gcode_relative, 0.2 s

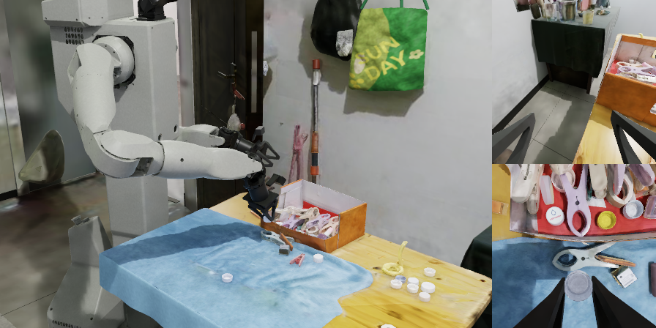R 544 -105 92, 18 34 -92, 90 -44 1, 30. L 450 248 155, 95 2 -32, 1 -100 -1, 89. Camera 1060 -1711 889, -32 88 -34, 94 35 0

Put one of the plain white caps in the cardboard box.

T1 G91 G1 X5.0 Y30.6 Z2.5 A-1.5 B0.7 C-3.9 S16.9
T2 G91 G1 X0.0 Y0.0 Z0.0 A0.0 B0.0 C0.0 S89.4
